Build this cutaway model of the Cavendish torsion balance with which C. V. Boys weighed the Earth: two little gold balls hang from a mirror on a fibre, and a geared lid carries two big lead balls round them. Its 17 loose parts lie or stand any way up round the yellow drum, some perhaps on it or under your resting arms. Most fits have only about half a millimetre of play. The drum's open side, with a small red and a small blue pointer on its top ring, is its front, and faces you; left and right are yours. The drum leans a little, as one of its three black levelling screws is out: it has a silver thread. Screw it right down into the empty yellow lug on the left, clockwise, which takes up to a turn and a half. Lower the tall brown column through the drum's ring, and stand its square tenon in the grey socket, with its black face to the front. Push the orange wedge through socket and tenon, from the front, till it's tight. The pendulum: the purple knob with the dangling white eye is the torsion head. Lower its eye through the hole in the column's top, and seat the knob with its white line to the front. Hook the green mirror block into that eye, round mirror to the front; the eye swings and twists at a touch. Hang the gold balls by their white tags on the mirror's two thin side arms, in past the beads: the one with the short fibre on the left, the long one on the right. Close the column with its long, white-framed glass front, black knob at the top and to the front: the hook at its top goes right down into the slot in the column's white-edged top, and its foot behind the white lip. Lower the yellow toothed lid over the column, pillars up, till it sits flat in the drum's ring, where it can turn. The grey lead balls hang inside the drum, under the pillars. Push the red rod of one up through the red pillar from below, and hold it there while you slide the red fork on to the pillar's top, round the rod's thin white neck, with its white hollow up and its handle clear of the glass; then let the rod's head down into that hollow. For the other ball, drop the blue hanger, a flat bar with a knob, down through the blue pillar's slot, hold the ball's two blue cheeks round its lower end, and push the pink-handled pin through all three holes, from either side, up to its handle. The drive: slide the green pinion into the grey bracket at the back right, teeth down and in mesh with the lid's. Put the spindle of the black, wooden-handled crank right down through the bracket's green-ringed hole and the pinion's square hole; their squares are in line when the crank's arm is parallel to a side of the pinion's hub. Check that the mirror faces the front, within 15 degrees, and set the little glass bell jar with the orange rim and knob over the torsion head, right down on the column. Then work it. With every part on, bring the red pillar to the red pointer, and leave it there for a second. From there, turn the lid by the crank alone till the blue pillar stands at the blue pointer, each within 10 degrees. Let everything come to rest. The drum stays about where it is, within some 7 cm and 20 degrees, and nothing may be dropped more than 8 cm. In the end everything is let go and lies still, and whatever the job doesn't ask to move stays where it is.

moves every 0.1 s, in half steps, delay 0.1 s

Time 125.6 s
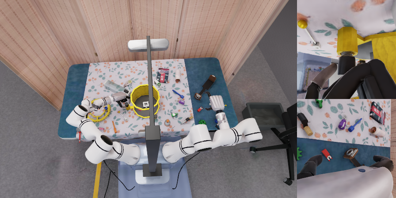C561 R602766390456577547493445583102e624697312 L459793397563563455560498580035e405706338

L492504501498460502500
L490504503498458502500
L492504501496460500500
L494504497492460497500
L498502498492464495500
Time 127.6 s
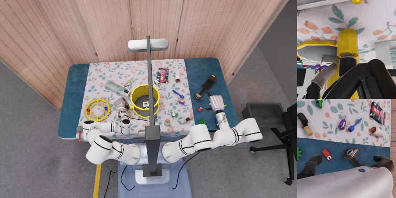C561 R602766390456577547493445583102e624697312 L458793399562564546439502579035e419734330

L504502500498464500500e572518528
L504500500500464500500e571508530
L504500500498466500500
L504500500498480500500
hold
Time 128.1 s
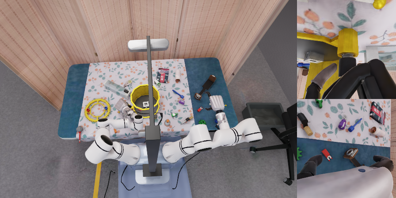C561 R602766390456577547493445583102e624697312 L459793399546564561419503559035e434738335

hold
hold
hold
L500500498500500500477
L500500500500500500477
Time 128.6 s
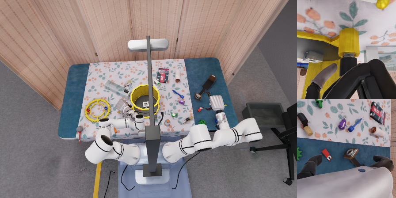C561 R602766390456577547493445583102e624697312 L459793399546564561419503558029e436738335

L500500500500502500491
hold
hold
hold
L500500498500516500506
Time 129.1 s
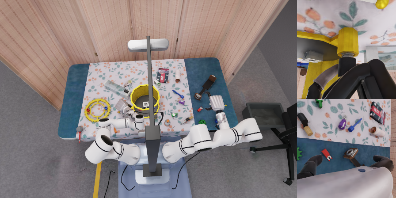C561 R602766390456577547493445583102e624697312 L459793399546564561419503559025e433737335

L500502498500532500500
L500502498502538500500
L500502498502540500500e426460500
L500502498500540500500e428452501
L498502498500540500500
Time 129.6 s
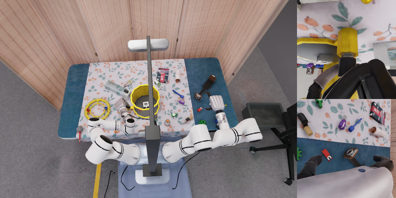C561 R602766390456577547493445583102e624697312 L459793398564564543442502582025e418730333

L498500498502540500500
L498500498502540502500
L498500498502538502500
L496500498502538500500
L496500498502540500500
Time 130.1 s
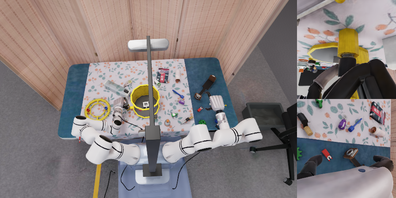C561 R602766390456577547493445583102e624697312 L459793398575563519474501597025e404718331

L496500498502540502500
L496500498502540502500
L496500498502540502500
L494502497502540504500
L494502499502540504500
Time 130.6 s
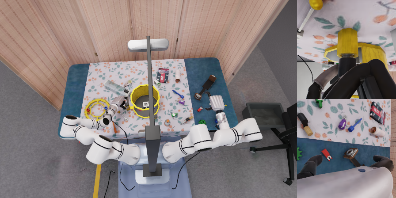C561 R602766390456577547493445583102e624697312 L459794397578562493509500600025e397708328

L494502499502540504500
L494500499504542504500
L492500499507544507500
L492500499509548509500
L492500501509546509500
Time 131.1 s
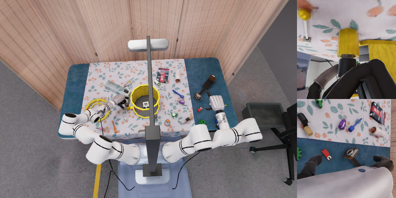C561 R602766390456577547493445583102e624697312 L458794396572561466543500590025e399705331

L494500503507542507500
L498500502504526502500
L500498502504510502500
hold
hold
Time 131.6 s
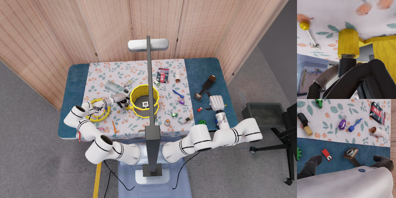C561 R602766390456577547493445583102e624697312 L457794396563564455559499581024e405704339

hold
hold
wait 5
L500498502500500500523
L500498502500500500523
L500500500500500500510
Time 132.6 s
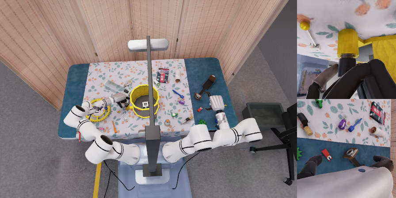C561 R602766390456577547493445583102e624697312 L457793397562565456559499581031e405704339

L503506494
L503506494
L505504492
L499504494498486496500
L492506499498472496500
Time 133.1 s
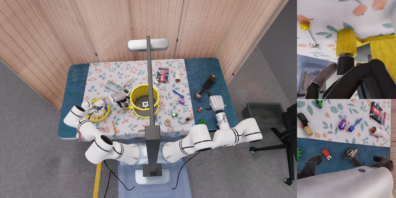C561 R602766390456577547493445583102e624697312 L458792398564565459557496582035e404704337

L484510498494474497500
L490506497494472497500
L492506497498466498500
L495506491495460493500
L497508490493460493500
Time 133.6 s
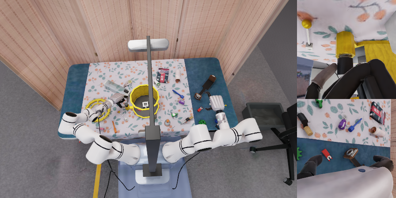C561 R602766390456577547493445583102e624697312 L454793399572566479532495594035e397706328

L505506488491460491500
L509504489491458489500
L511504489491456487500
L505506492493458491500
L505504494494460495500
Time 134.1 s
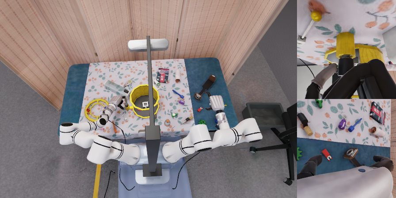C561 R602766390456577547493445583102e624697312 L454793398577564503498497600035e395715320

L507504493496460496500
L509506493496462496500
L507506493496462498500
L509502495498462498500
L509502495498462496500
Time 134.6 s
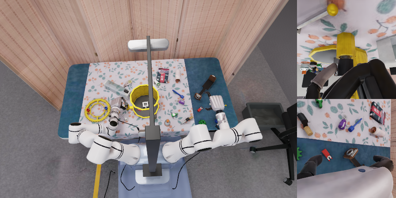C561 R602766390456577547493445583102e624697312 L455793398571564529464498593035e404725323

L509502495498462496500
L509504495498464498500
L509504495498464498500
L509502495498462498500
L509502495498462498500
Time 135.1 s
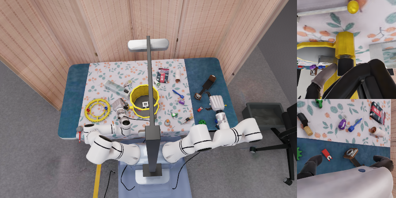C561 R602766390456577547493445583102e624697312 L455793398558564551435499576035e420737327

L509502495498464498500
L509502495498464498500e575506532
L509502495498464498500e576498538
L509502495498480502500
L509502493
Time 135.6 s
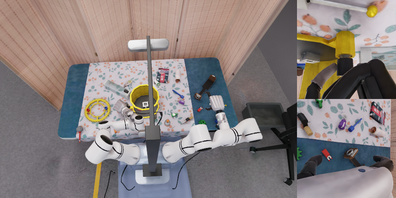C561 R602766390456577547493445583102e624697312 L456793398541564565416500554035e435741332

L505502494
L502502496
L504504496
L504504496
L504502496
L506502497
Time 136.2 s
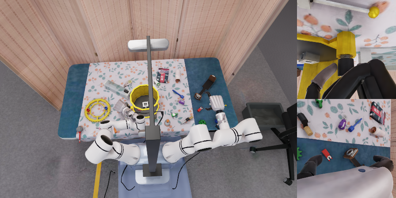C561 R602766390456577547493445583102e624697312 L456793398541564565415500553035e437741332

L506502497
L504502496
L505504494
L505504494
L504502496
L504502496500502498477
L504502496500502498477
L504504496500500498491
L504504496500500500493
L504504496500500500493
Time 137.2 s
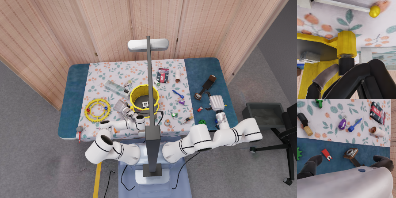C561 R602766390456577547493445583102e624697312 L456793398541564565415500553028e436740332

L504504496500500498493
L502504496500516498490
L502504496500532498490
L502504496500540500490
L502504496502540500490e423460502
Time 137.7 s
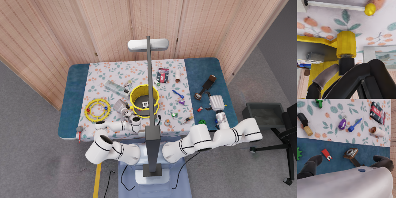C561 R602766390456577547493445583102e624697312 L456793398552563557426500568028e427737331

L500504496502540500490e425454502
L500504496500540500490
L500504496500540500490
L500504496500540500490
L501504494500538500490
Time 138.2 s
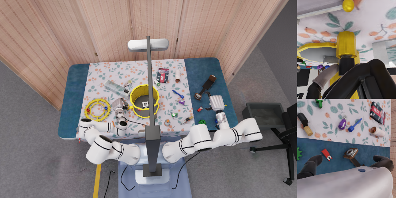C561 R602766390456577547493445583102e624697312 L455793398569563536455499589028e409725330

L501504494500538500490
L501504494500540500490
L501504494500540500490
L501504494500540500490
L501504494500540500490
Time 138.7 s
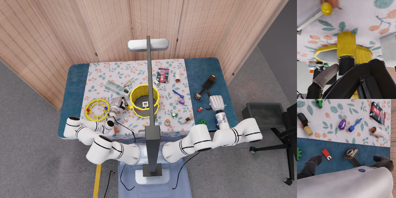C561 R602766390456577547493445583102e624697312 L455793398578562510488498599028e398713327

L501504494500540502490
L499504494502540502490
L498504496502540502490
L498504496502542504490
L500504496504542504490
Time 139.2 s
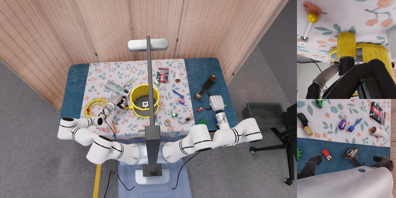C561 R602766390456577547493445583102e624697312 L455793398578560484522498598028e396707327

L498506496505544507490
L500504496505544507490
L500504496504544504490
L503504494502542502490
L505504494504544502490
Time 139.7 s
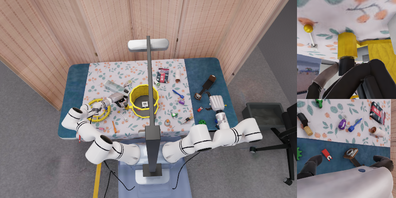C561 R602766390456577547493445583102e624697312 L454793399566563459555497584028e404705337

L507504493502526500490
L507504489500510500490
L507504489
L507504489
L507504489
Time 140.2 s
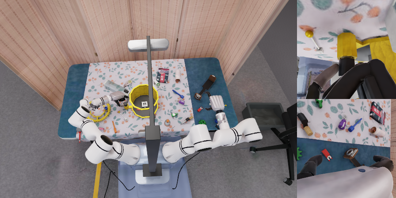C561 R602766390456577547493445583102e624697312 L454793399561564453563496578028e409710341

L507504489
L507504491
L507504491
L507504491
L507504491
L507504491
L507504491
L507504491
L505504490
L505504490
L505504490
L505504490498502500519
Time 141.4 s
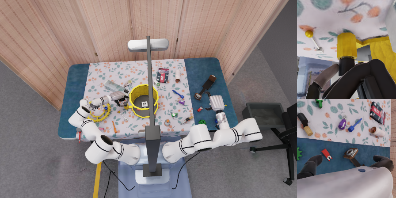C561 R602766390456577547493445583102e624697312 L454793399561564453563496577028e409710341

L505504490498502500519
L505504492498502500508
L495500506
L495500508
L493500507
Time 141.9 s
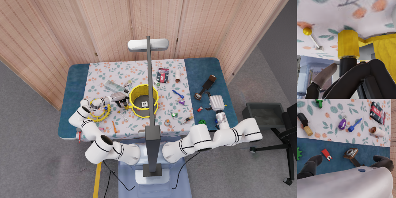C561 R602766390456577547493445583102e624697312 L455794397561563451565497576035e408709340

L495500514500482500500
L496500518496468498500
L490500517496474498500
L486500515498472502500
L487502511500462502500
L485502508496456502500
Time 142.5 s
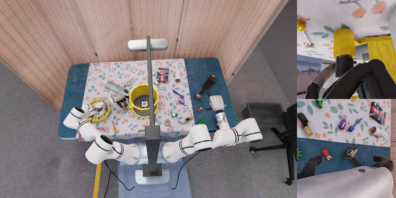C561 R602766390456577547493445583102e624697312 L457793399571562467546495589035e402707335

L483502508494454499500
L485502507494454497500
L488502503492454495500
L490502501491454493500
L494502499493454491500
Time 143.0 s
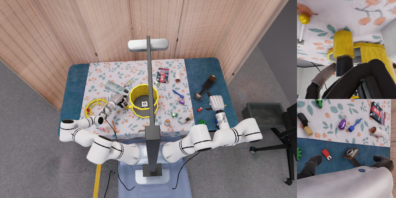C561 R602766390456577547493445583102e624697312 L456793400577563494511496599035e395712322

L494504499495456493500e512522505
L494504499496460496500
L496502502498460496500
L498504500498460498500
L498502500496460498500
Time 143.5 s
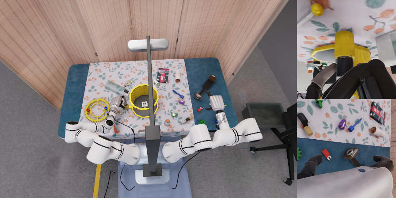C561 R602766390456577547493445583102e624697312 L455794400576561522474497597035e401721323

L498502502498460500500
L498502502498462500500
L500502500498462498500
L498502502498460498500
L498502500498462500500
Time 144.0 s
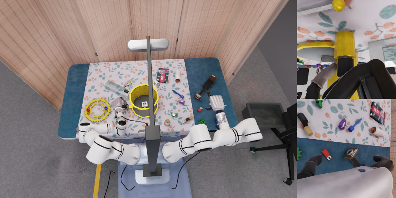C561 R602766390456577547493445583102e624697312 L455793400564561547442499582035e414733327

L498502500498462500500
L500502500498462500500e575520530
L500502500498478500500e544504525
hold
L496504502
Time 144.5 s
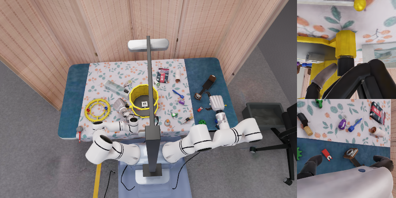C561 R602766390456577547493445583102e624697312 L455793400552562560425499566035e427739331

hold
hold
hold
hold
hold
hold
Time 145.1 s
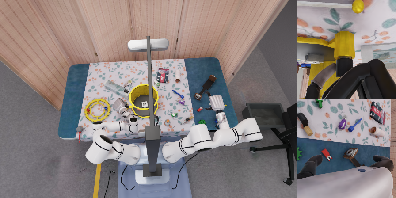C561 R602766390456577547493445583102e624697312 L454794400551562560424499566035e427739331

L502500500500500500477
L502500500500500500477
L498498502502500500491
L498498502502500500493
L498498502502500500493
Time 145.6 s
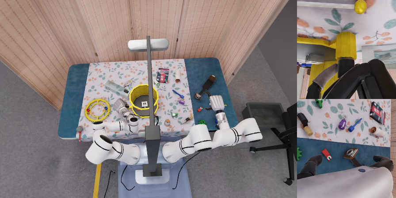C561 R602766390456577547493445583102e624697312 L455794400552562560425500566028e426738330

L498498502500500500493
L498498502502516500490
L498498500502532500490
L498498500502540500490
L498498502502540502490
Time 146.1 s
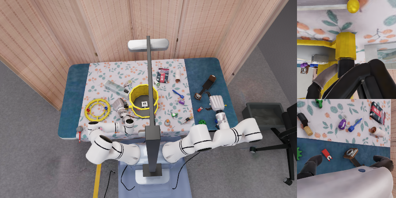C561 R602766390456577547493445583102e624697312 L455794400562561549438500579028e417733329

L500498502502540502490e436446495
L500498500502540500490
L500498500500540502490
L500498498500540502490
L500498498502540500490
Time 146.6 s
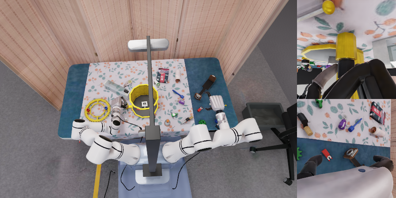C561 R602766390456577547493445583102e624697312 L455794400575561525469499595028e402720327

L500498498502540500490
L500498498502542502490
L500498498502542502490
L502498498502542502490
L502498498502542504490
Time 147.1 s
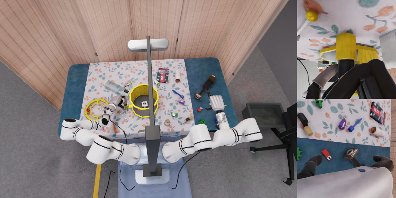C561 R602766390456577547493445583102e624697312 L455794400580559498504499600028e396711325

L502498498504542504490
L502498498506542505490
L502500498507546507490
L502498498507548507490
L502498498507546507490
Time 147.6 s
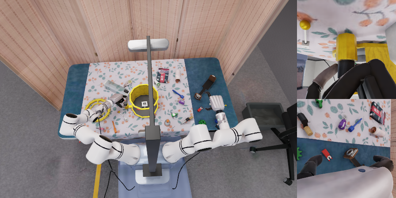C561 R602766390456577547493445583102e624697312 L455794400575559470538499593028e399707331

L502498498506544505490
L502498498504526502490
L504498496504512502490
L505498494
L505498494
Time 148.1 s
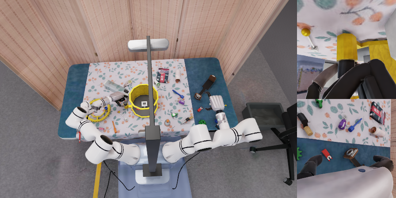C561 R602766390456577547493445583102e624697312 L454794400568561459554498584028e406707339

L505498494
L505498494
L505498494
L504498496
L504498496
L504498496
L504498496
L504498496
L504498496
L504498496500500498527
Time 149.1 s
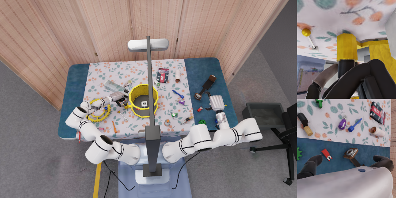C561 R602766390456577547493445583102e624697312 L454794400567561458554498584028e406707339

L504498498500500498527
L502500500500500500514
L493504505500498502505
L493504505
L493504505
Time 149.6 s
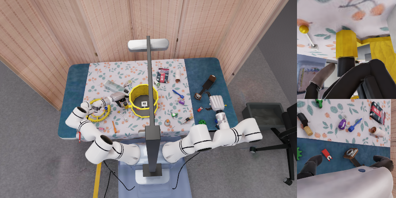C561 R602766390456577547493445583102e624697312 L455793399567561458556497583043e406707339

L496504504
L496502504
L496502504
L493504507
L493504507
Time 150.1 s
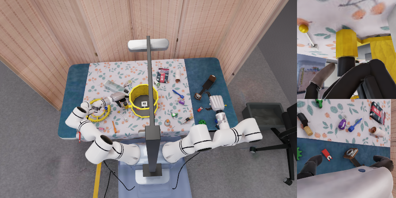C561 R602766390456577547493445583102e624697312 L456793399567561457556497583043e406707339

L493504505
L493504505
L493504505
L494504503
L496504504
L496504504
L494504503
L494504503
L493504505
L493504505
R501508506490512495460 L476488516
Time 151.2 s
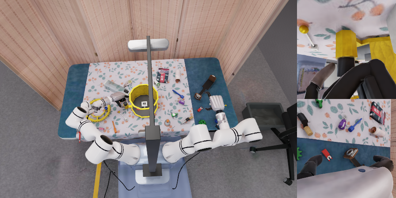C561 R602766390456577547493445583102e624696313 L455793399567561457556497583043e405706338

R501518514481522490460 L461472524
R492516517481522494460 L448460521506490505500
R492514515482522496468 L445456506509484507500
R495510512486518497486 L443462504507482507500
R493508511488514497500 L439462502509478507500
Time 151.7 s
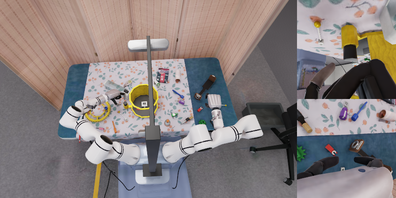C561 R603770393473587541506459591029e623694316 L446783401568564464551493586043e400698334

R497510514486516495500 L438460494511476507500
R495512514486518497500 L434460493509474507500
R491512513486518497500 L435460491511472509500
R492512515486518495500 L435460489511472509500
R492508515486516497500 L435466489510474505500
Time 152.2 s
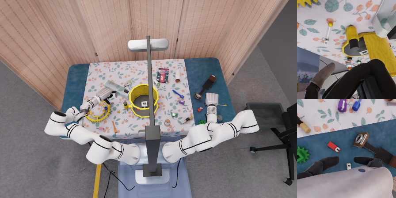C561 R603774396486594532519471594029e620695324 L433771398568572486535484592043e391687321

R492510515486518497500 L435468487510474505500
R494510516487520493500 L435464483511474507500
R490510515488518495500 L441466488510476505500
R492512515488516497500 L441468486510474505500
R498514516485520492500 L437466483513474507500
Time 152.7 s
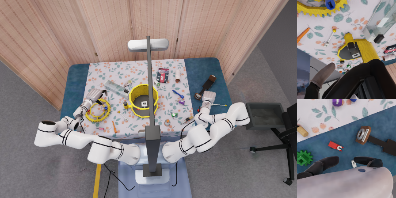C561 R603778399496598520533482593029e614698336 L419762394563577508519475595043e387681307

R498510516487518493500 L441472486510476503500
R494510517488518495500 L441474486512476505500
R498512516485520492500 L437470483513474507500
R494510516488516495500 L445476484510478503500
R496510516488518495500 L443478484512478503500
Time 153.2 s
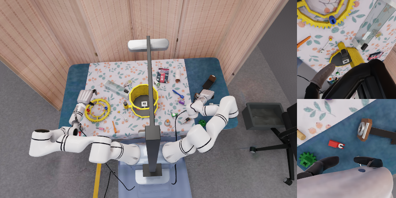C561 R603781402505600507547492588029e605701346 L406753390555578530502463593043e386678297

R501514512485520492500 L444478482511478507500
R494510516488516495500 L450482483510478505500
R497506510494508497500 L469492491506488503500e498508478
R499506506494508497500 L473496493504490500500
R500508504492510495500 L473498491504490502500
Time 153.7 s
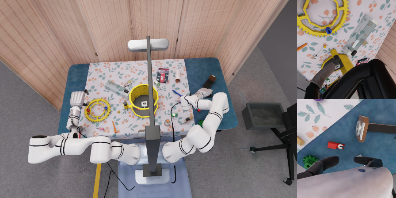C561 R603784404510599496557498582029e597704352 L396748388546577544491454589043e385679291

R497506508494508497500 L473498491504488500500
R497504506496506498500 L477498492502490500500
R497504506496506498500 L481500494502492500500
R498504504496506498500 L483500494502494502500
R500504504498506500500 L483500494502494502500
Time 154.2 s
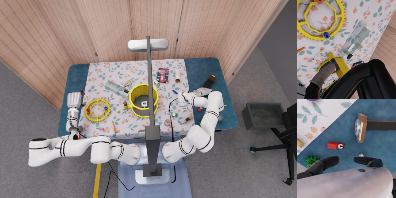C561 R603785406513599491562499578029e592706355 L391746386542576550486451586043e385681289

R500504502496504500500 L483500494502492500500
R498504502496504498500 L483502494502492500500
R496502504 L488504497
L492506497
L494506497
